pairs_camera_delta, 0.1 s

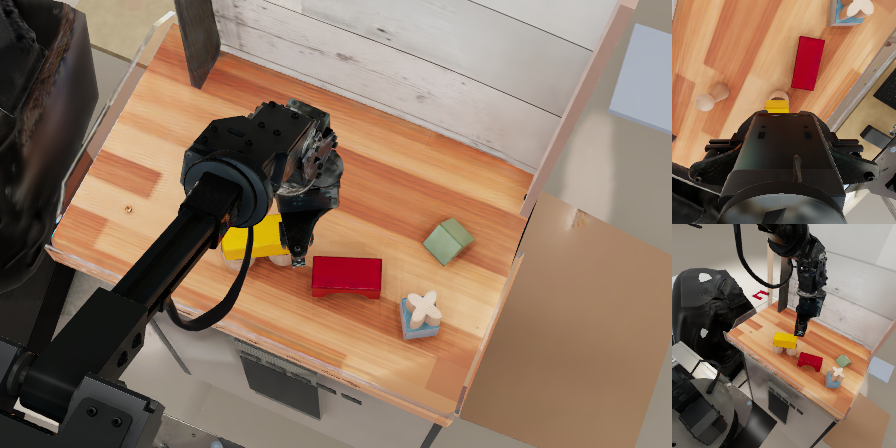R -33 -6 809, 1 33 94, 11 94 -33, 29. Camera 867, 0 -34 -94

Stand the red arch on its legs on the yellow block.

position x=+15 y=+16 z=+16 rotation rx=-0.4 ry=+1.2 rz=+3.8 grip=+16
